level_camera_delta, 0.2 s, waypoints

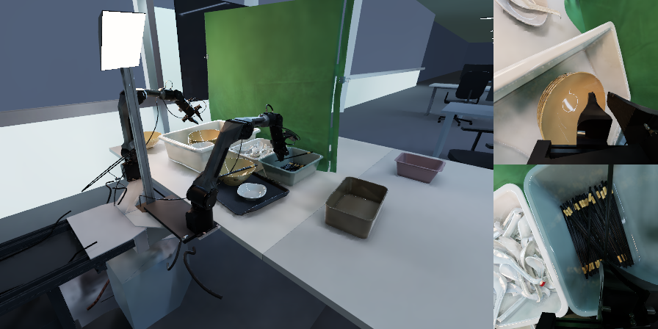R 178 465 1131, 22 95 24, 43 12 -90, 4. L -300 360 1495, 47 75 47, 78 -60 18, 24. Camera 572, 0 40 91, 100 -1 0

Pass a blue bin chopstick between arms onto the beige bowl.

R497490499501500500496 L500500500500500500501
